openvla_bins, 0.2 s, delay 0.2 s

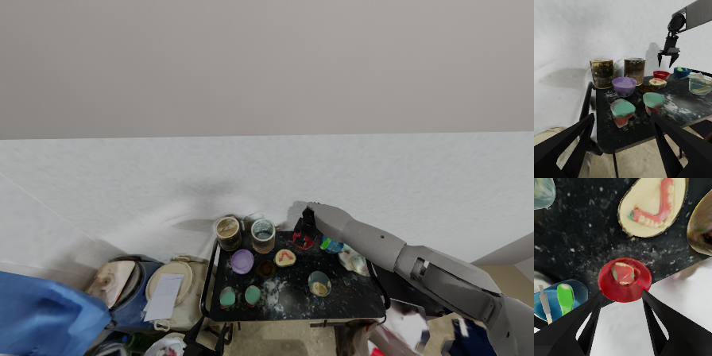R 193 299 866, 0 74 67, -85 -35 39, 60. L -191 518 604, 28 -60 75, 96 19 -21, 84. Base. Camera 897, 0 -74 -67

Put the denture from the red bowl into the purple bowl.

128 129 129 128 128 128 172 128 128 128 128 128 128 242 128 128 128
